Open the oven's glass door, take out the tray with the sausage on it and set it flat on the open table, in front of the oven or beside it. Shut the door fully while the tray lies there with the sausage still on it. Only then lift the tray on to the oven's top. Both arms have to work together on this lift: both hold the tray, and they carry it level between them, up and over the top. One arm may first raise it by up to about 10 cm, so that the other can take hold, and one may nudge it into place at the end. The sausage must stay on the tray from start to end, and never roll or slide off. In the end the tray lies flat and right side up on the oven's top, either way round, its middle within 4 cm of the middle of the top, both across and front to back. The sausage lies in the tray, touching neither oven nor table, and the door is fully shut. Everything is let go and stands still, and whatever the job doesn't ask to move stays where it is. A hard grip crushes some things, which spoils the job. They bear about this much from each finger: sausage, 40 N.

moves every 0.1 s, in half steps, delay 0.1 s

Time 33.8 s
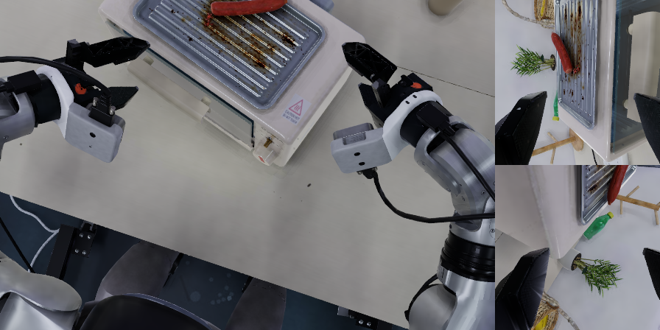C579 R530649308453550572460415533070e552645235 L469648307572551548467585460069e408654264

done
